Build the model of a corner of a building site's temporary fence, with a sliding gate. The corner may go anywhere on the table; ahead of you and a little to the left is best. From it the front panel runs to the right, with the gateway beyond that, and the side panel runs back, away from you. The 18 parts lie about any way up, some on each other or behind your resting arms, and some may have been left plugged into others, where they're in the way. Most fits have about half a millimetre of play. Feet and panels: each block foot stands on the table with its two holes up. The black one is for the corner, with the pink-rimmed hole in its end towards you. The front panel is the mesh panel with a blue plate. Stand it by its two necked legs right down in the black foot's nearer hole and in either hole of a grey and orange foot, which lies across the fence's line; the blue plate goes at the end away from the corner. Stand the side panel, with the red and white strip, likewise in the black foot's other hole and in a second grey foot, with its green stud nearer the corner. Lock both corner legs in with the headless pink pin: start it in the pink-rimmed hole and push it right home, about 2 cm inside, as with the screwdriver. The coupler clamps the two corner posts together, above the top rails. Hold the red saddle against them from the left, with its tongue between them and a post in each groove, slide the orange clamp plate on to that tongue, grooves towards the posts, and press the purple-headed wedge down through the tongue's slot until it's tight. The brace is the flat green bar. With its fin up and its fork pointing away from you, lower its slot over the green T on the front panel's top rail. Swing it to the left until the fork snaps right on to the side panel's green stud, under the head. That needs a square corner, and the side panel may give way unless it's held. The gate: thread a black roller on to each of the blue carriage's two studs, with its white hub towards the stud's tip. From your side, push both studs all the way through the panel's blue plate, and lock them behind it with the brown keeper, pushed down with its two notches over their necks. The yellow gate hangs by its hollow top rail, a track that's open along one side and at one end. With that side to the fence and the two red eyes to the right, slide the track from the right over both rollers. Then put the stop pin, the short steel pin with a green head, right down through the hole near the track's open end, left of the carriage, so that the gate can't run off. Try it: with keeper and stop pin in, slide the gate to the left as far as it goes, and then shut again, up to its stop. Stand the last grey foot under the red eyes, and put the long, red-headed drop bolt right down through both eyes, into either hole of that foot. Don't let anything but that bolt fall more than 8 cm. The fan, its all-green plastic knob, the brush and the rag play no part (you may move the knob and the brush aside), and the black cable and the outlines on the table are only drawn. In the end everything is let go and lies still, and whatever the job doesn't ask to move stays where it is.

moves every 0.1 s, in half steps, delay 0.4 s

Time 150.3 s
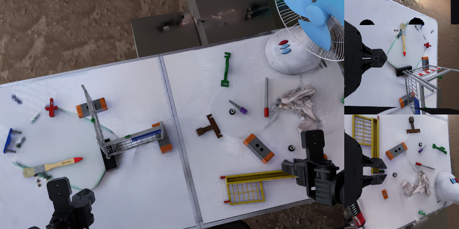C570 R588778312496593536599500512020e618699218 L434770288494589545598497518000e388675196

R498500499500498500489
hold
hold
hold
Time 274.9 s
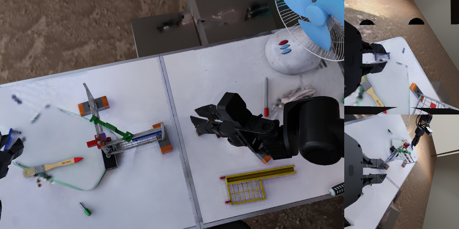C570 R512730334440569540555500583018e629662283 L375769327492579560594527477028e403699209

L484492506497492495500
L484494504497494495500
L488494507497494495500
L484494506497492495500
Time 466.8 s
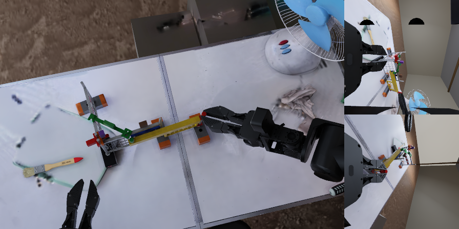C570 R519746340420545539542496591013e632672272 L440743292508524597600502492021e399683170

R499498502500500500514
R499498502500500500512
R500500500500500500509
hold
hold
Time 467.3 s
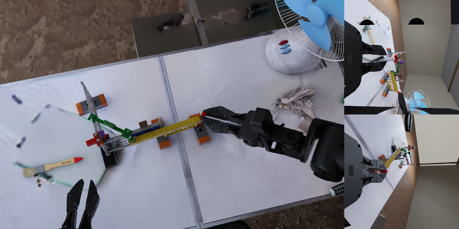C570 R519746340420545539542496591014e632672272 L440743292508524597600502492021e399683170

hold
hold
hold
hold
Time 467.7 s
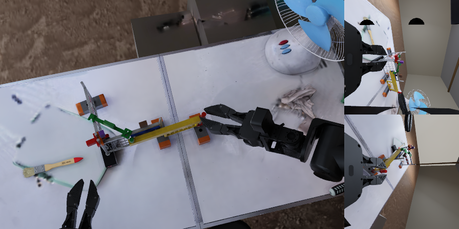C570 R519746340420545539542496591024e632671272 L440743292508524597600502492021e399683170

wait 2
R519480491
R540460482
R550452474
R551452472
R553454473498500499500
R559456474497502497500
R579452482496510493500
R596448490492514490500
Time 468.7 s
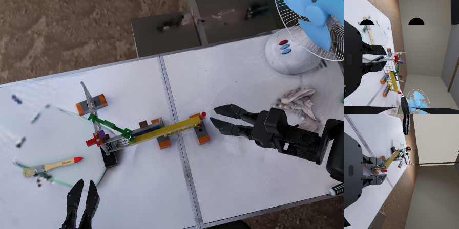C570 R526738337420544540543496590024e635658273 L440743292508524597600502492021e399683170

R603448492490516489500
R605446495490518489500
R563468496494510492500e468420498
R521490497e482470506
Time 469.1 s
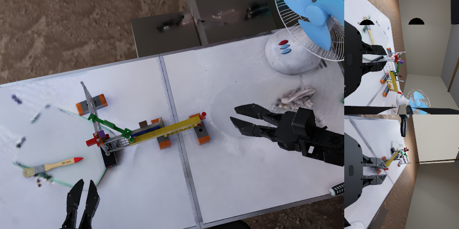C570 R540727334422546543547497588024e635635275 L440743292508524597600502492021e399683170

R497502495
R496498499
R496496499
R496498499
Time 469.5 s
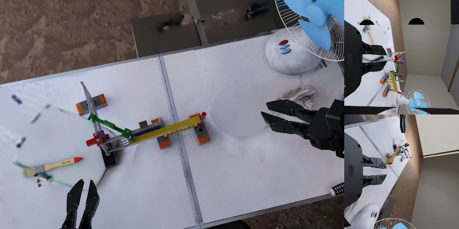C570 R556719334430553548555499583024e629614274 L440743292508524597600502492021e399683170

R496498499
hold
hold
hold
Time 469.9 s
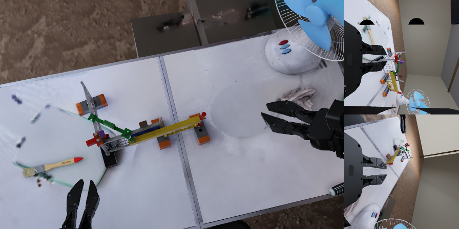C570 R556719334430553547555499584024e628614275 L440743292508524597600502492021e399683170

hold
hold
hold
hold
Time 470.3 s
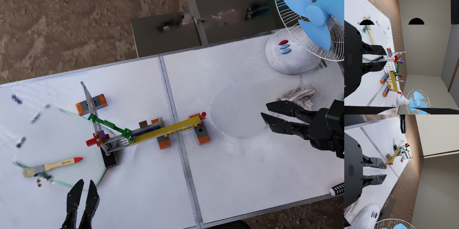C570 R556719333429553547555499584024e628614275 L440743292508524597600502492021e399683170

hold
hold
hold
hold
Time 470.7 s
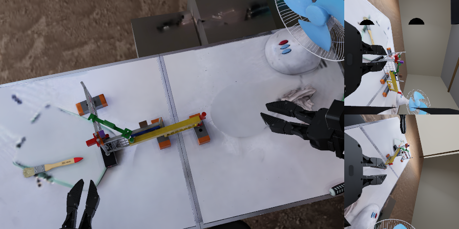C570 R556719333429553547555499584024e628614275 L440743292508524597600502492021e399683170

hold
hold
hold
hold
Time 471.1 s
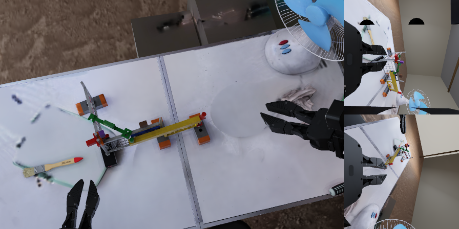C570 R556719333429553547555499584024e628614275 L440743292508524597600502492021e399683170

done
